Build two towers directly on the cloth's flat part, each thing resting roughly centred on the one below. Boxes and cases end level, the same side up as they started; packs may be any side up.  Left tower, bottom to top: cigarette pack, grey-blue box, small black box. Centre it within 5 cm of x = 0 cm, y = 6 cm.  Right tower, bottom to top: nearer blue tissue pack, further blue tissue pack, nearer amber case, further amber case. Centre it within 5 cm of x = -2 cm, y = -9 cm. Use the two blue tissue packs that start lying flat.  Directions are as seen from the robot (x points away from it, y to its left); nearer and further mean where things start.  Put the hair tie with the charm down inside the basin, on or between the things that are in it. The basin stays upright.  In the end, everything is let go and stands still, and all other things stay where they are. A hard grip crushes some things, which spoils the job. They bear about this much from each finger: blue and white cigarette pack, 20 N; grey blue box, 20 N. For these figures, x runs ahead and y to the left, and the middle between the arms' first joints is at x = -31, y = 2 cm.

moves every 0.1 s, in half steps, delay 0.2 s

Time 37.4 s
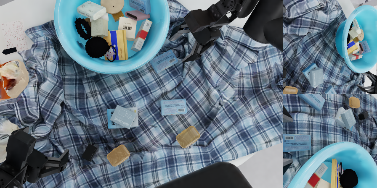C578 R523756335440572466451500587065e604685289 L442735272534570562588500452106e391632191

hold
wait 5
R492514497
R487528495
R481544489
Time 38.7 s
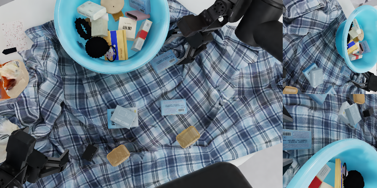C578 R519764334440572466451500587065e597688290 L442735272534570562588500452106e391632191

R495522492498500499491
R498512495498500499460
R499506497500500500460
R501502498500500500460
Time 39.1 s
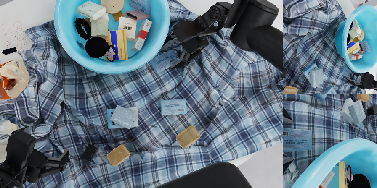C578 R517769333440572466451500587053e593690290 L442735272534570562588500452106e391632191

R501502498500500500465
R501502498500500500465
R501502498500500500465
R501484492
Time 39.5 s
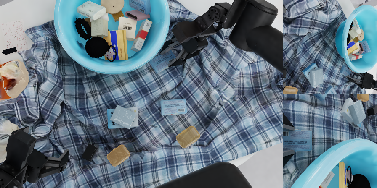C578 R517770333440572466451500587036e593690290 L442735272534570562588500452106e391632191

R504466484
R509448457500508500490
R514438431500514500490
R527440395499516502490
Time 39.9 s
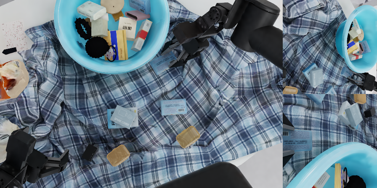C578 R517765330440573467452500588036e599688288 L442735272534570562588500452106e391632191

R531442379499518502490
R537462379498514499490
R532472393498510499490
R523496425
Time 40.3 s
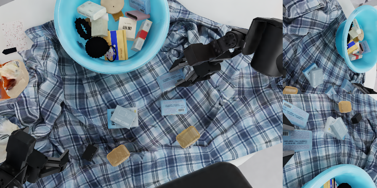C578 R522754312435572476464499593036e621680279 L442735272534570562588500452106e391632191

R513512452e517498476
R504514478e505508485
R499504491
hold
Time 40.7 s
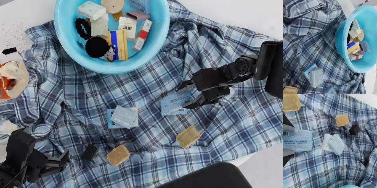C578 R526754298435573477467500594036e629675273 L442735272534570562588500452106e391632191

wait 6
R496518499
R493536495
R492546493
R492544493
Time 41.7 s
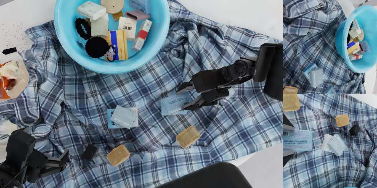C578 R525756298435572478467500595036e628676272 L442735272534570562588500452106e391632191

R495534496
R499526497
R501514498500500500530
R501504498500500500530
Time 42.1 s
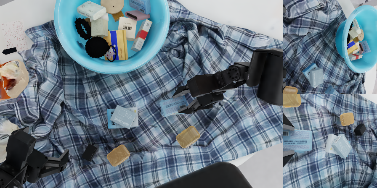C578 R524763297435572477467500595036e625681272 L442735272534570562588500452106e391632191

R503502499500500500526
R503502499500500500509
hold
hold
